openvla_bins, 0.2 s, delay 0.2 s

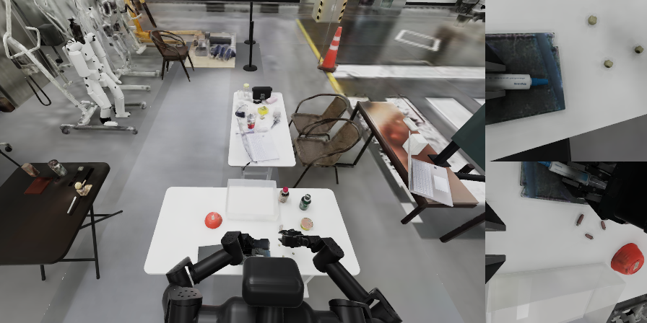R 216 416 1173, -56 14 82, 6 -98 21, 26. L 76 532 1196, 40 66 63, -16 73 -66, 21. Camera 1263, 2 -68 -74

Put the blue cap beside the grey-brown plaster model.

125 128 129 128 128 128 61 128 124 123 129 129 128 0
